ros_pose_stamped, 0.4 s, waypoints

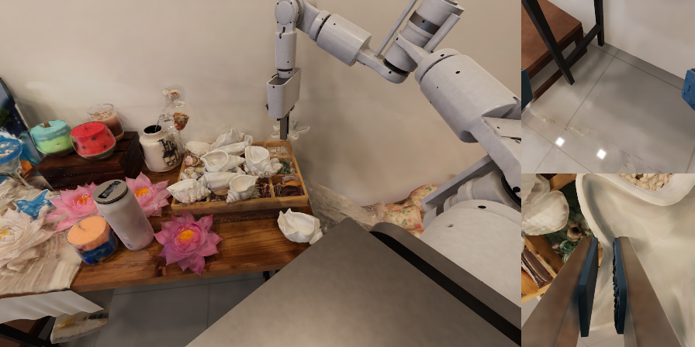R 484 -472 126, -6 -2 -100, 46 -89 -1, 8. L 515 406 -263, 74 0 -67, 0 -100 0, 94. Base. Head -38 42. Camera 44 -35 510, 59 -46 -67, -61 -79 0
right_pose: {position: {x: 0.4836, y: -0.4722, z: 0.1265}, orientation: {x: 0.972, y: 0.235, z: -0.033, w: 0.002}}
right_gripper: {position: 0.0084}
left_pose: {position: {x: 0.5149, y: 0.4056, z: -0.2634}, orientation: {x: -0.915, y: 0.003, z: -0.404, w: 0.000}}
left_gripper: {position: 0.0940}
base: {forward: 0.0000, left: 0.0000, turn_left: 0.000}
head: {pan: -0.663, tilt: 0.732}

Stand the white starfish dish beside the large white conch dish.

right_pose: {position: {x: 0.4057, y: -0.3604, z: 0.1568}, orientation: {x: 0.984, y: 0.178, z: -0.010, w: 0.000}}
right_gripper: {position: 0.0000}
left_pose: {position: {x: 0.5148, y: 0.4058, z: -0.2634}, orientation: {x: -0.915, y: 0.003, z: -0.404, w: 0.001}}
head: {pan: -0.662, tilt: 0.732}
